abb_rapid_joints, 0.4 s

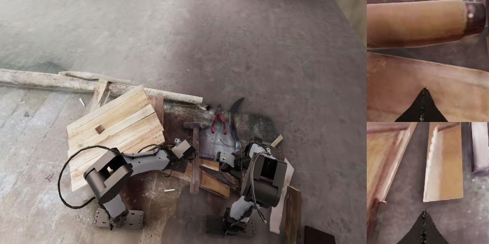R joints -18 95 47 -50 -32 -99, 234 -211 23, 4 53 -84, 98 -18 -7, 0. L joints -47 96 52 -28 -11 -32, 251 3 28, 34 -9 -94, -25 -97 1, 0. Camera -144 -28 977, 55 2 -83, 6 -100 2
T_ROB_R: MoveAbsJ [-17.8,94.6,46.5,-50.1,-31.6,-99.3], vmax, fine, tool0;
T_ROB_R: g_MoveTo 0.0;
T_ROB_L: MoveAbsJ [-47.5,95.6,51.7,-28.4,-11.5,-32.1], vmax, fine, tool0;
T_ROB_L: g_MoveTo 0.0;

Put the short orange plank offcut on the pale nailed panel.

T_ROB_R: MoveAbsJ [-17.9,96.7,47.7,-46.3,-32.7,-99.3], vmax, fine, tool0;
T_ROB_L: MoveAbsJ [-47.3,96.5,51.1,-28.3,-11.5,-31.9], vmax, fine, tool0;
